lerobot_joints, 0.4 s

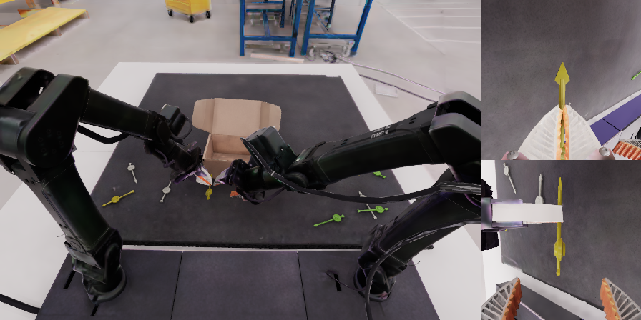R joints 59 82 35 5 -9 67, 200 35 128, 32 69 -66, -3 -68 -73, 55. L joints -18 93 47 -29 38 -27, 256 89 91, -1 -65 -76, 5 -76 65, 2. Camera -220 2 629, 72 0 -69, 0 -100 0
{"right_j1.pos": 58.7, "right_j2.pos": 81.8, "right_j3.pos": 34.7, "right_j4.pos": 5.0, "right_j5.pos": -8.6, "right_j6.pos": 67.4, "right_grip.pos": 61, "left_j1.pos": -17.9, "left_j2.pos": 92.8, "left_j3.pos": 47.4, "left_j4.pos": -28.7, "left_j5.pos": 37.8, "left_j6.pos": -27.2, "left_grip.pos": 2}

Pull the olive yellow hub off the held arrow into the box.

{"right_j1.pos": 58.7, "right_j2.pos": 82.0, "right_j3.pos": 34.8, "right_j4.pos": 5.3, "right_j5.pos": -8.2, "right_j6.pos": 67.4, "right_grip.pos": 60, "left_j1.pos": -18.8, "left_j2.pos": 90.5, "left_j3.pos": 48.7, "left_j4.pos": -30.6, "left_j5.pos": 40.3, "left_j6.pos": -25.6, "left_grip.pos": 0}
